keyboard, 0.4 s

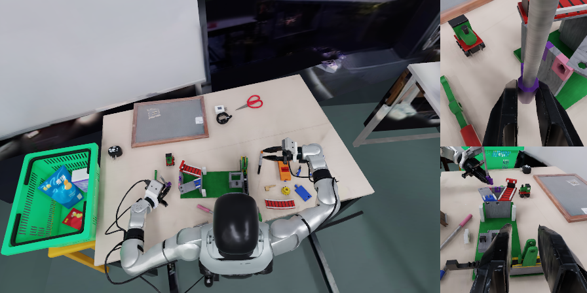R 153 867 477, -97 23 11, 10 -6 99, 24. L -245 1011 406, 45 46 76, 86 2 -52, 14. Camera 1095, -2 86 51, 100 2 0

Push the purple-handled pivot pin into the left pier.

R> a60 r21 s15 i13 q13 l17 x1 L> d73 r64 w6 i16 e15 x14
